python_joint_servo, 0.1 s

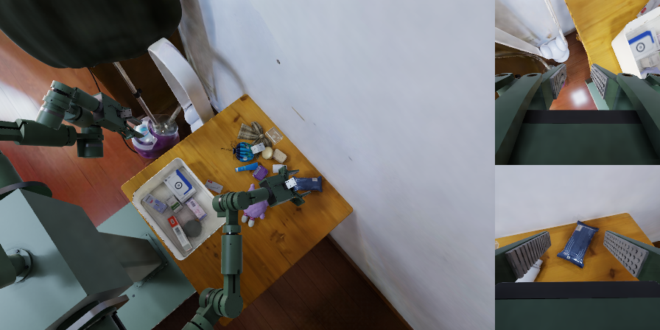R joints 152 -99 26 50 5 -73 -109, 726 -230 75, 72 -18 -67, -24 -97 0, 83. L joints -124 -99 127 -138 -24 154 -36, 370 293 171, 23 -11 -97, -42 -91 0, 42. Camera 391 -299 1239, 18 21 -96, 77 -64 0
right.servo_j([2.646, -1.729, 0.457, 0.865, 0.085, -1.278, -1.909])
right.gripper.move(0.083)
left.servo_j([-2.169, -1.726, 2.225, -2.407, -0.423, 2.682, -0.632])
left.gripper.move(0.042)

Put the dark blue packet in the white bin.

right.servo_j([2.628, -1.733, 0.437, 0.805, 0.080, -1.201, -1.901])
right.gripper.move(0.085)
left.gripper.move(0.044)
